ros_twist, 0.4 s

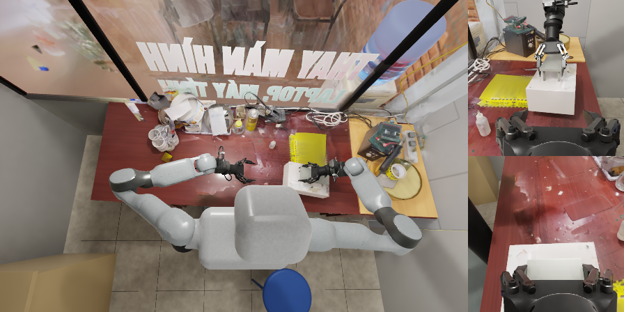R 303 -352 162, 4 66 -75, 98 -15 -9, 78. L 294 -83 261, 0 -88 -48, -100 0 0, 89. Camera 31 47 1413, 29 -2 -96, -1 -100 1

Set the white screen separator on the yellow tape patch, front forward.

right_twist: {linear: {x: 0.131, y: 0.005, z: 0.003}, angular: {x: -0.01, y: -0.01, z: -0.61}}
right_gripper: {position: 0.060}
left_twist: {linear: {x: 0.000, y: 0.000, z: 0.000}, angular: {x: 0.00, y: 0.00, z: 0.00}}
left_gripper: {position: 0.089}
